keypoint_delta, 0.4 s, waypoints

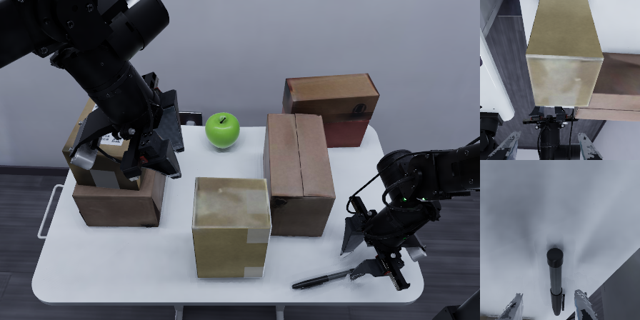R 213 653 318, -36 93 -8, 26 2 -97, 37. L -76 401 342, 40 92 -1, -1 1 100, 39. Camera 698, 2 76 65, 100 -2 0

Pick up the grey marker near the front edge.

R497535495497501496500497488 L499501499498500495499499504
